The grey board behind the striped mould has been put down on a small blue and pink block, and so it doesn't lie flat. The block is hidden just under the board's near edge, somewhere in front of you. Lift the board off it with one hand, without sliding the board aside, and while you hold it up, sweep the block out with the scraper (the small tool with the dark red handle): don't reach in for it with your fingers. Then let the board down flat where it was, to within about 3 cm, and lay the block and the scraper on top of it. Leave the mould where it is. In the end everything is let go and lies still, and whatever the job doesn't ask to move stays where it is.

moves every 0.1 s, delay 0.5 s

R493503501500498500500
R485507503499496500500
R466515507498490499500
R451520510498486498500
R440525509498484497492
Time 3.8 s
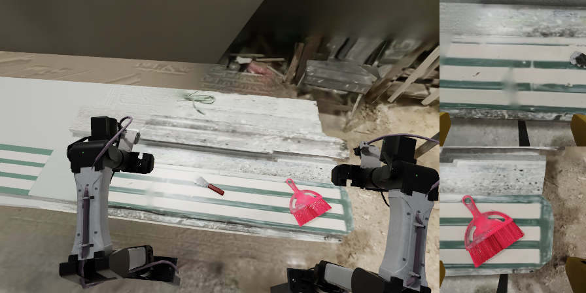C556 R607665334505589545599500490094 L429666350505590543599500488094

R439525509498484497492
R438525509498484496492
R439527511498484496500
R438532512496484496494
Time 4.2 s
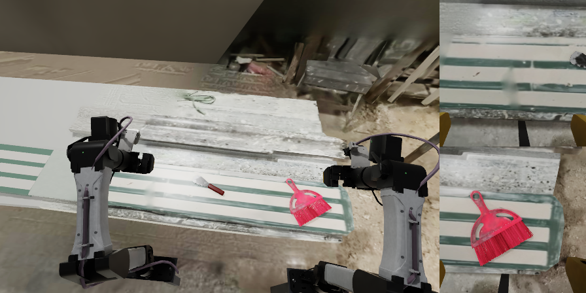C556 R599670336500591542600501499094 L429666350505590543599500488094

R438534512495484496500
R437532513496483496495
R436532513496483496500
R436530514497482496494
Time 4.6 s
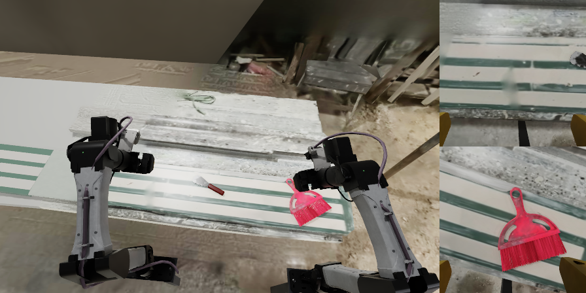C556 R576679340492592538597499524083 L429666350505590543599500488094

R433525517498481498500
R431519520500480499495
R429518520501479500500
R427519519500478501494
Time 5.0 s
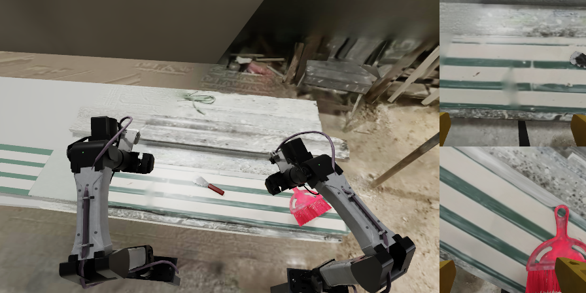C556 R554691343488595529589498545076 L429666350505590543599500488094

R426521518499477501495
R428521517499477501495
R430521514498478501500
R445513510499482502500
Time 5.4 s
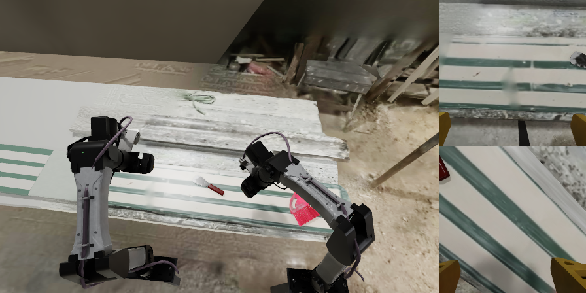C556 R536703346488597520580497560070 L429666350505590543599500488094

R458507508500486503500
R476498505501491503500
R485493504502494503500
R490492501502496503500
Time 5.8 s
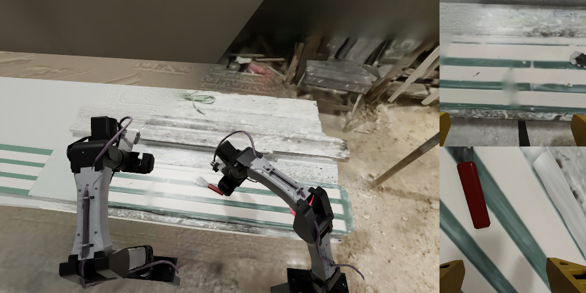C556 R511715353487598513563498578062 L429666350505590543599500488094

R491494501502497503500
R491495501501497502500
R491495501501497502500
R491495501501498503500
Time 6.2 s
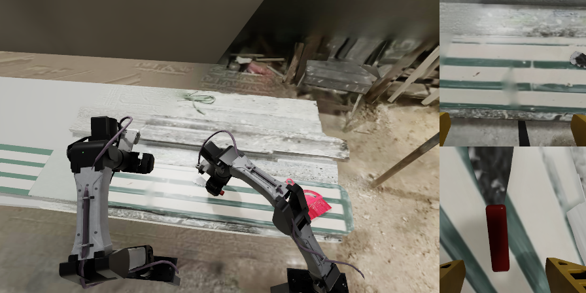C556 R500720355486599509553500585062 L429666350505590543599500488094

R492496500501498502500
R492496500501498502500
R492496500501498502500
R492496500501498502500
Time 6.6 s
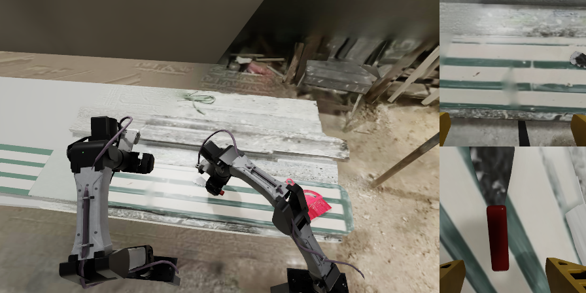C556 R500719355486599509552500585062 L429666350505590543599500488094

R492496500501498502500
R492496500501498502500
R493497500501498502500
R495498500
R497500500
R498500501
hold
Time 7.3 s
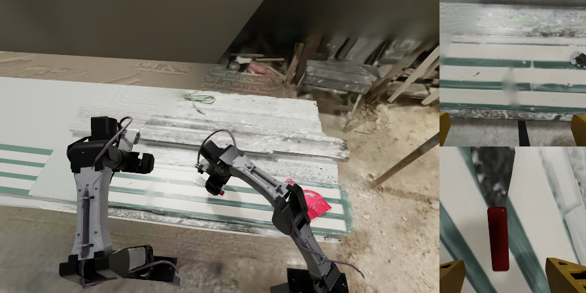C556 R500718355485598509552500586062 L429666350505590543599500488094

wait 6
R497504501
R494509502
R490520503500501500492
R487526503500501499492
R490524502
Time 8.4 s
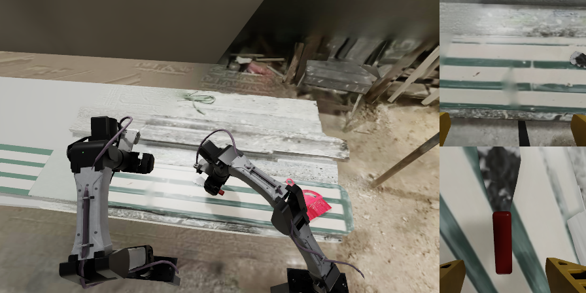C556 R498718355484598509551500586062 L429666350505590543599500488094

R493521502
R495515504
R497511505
R498510504500503500492
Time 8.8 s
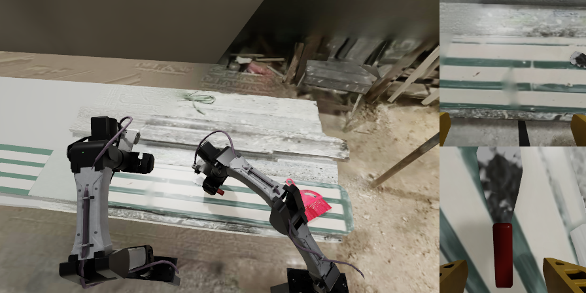C556 R496720356483598510550500587058 L429666350505590543599500488094

R498509503500503500492
R498509503
R499510502
R500512501
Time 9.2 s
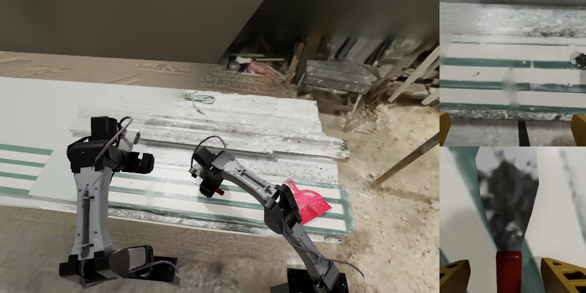C556 R492729356483598509549500587054 L429666350505590543599500488094

R500514500
R500516500498502498500
R501516500498502498500
R502516499498502497500
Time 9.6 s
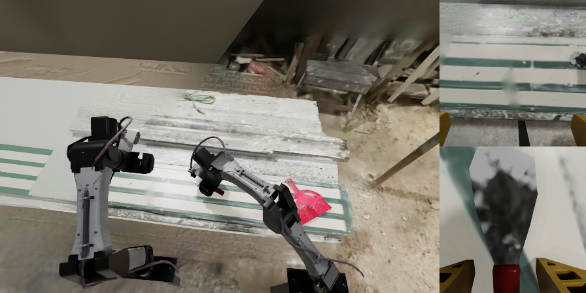C556 R491731358482598510549500587047 L429666350505590543599500488094

R503516498498502497500
R504516497498502497500
R504516497498502497500
R504516497497502497500
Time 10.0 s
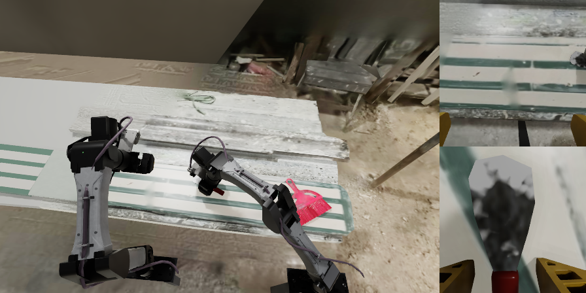C556 R490731358481598511550500587047 L429666350505590543599500488094

R504516497497502497500
R504516497498502497500
R504516497498502497500
R505516497497502497500
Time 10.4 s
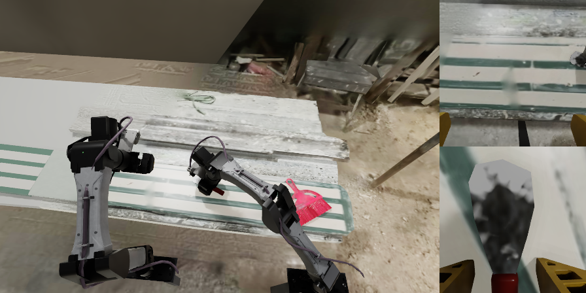C556 R490731359481597511550500587047 L429666350505590543599500488094

R506516496497502497500
R507515495498502497500
R509514494497502497490
R512513492497502496490
R514511491497502495495
R515511490496502495500
R516510489496502495500
R516510489496502495500
R516510489496502494500
R516510490496502494500
